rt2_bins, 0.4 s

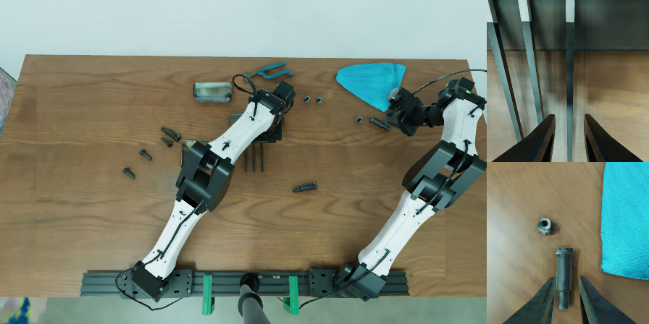R 488 -441 56, 37 44 -81, 83 -55 8, 20. L 427 -39 31, 11 0 -99, 2 -100 0, 26. Camera 33 34 909, 34 -2 -94, 0 -100 2

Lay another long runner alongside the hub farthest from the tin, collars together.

0 128 128 128 128 128 128 199 123 125 157 124 120 118 181
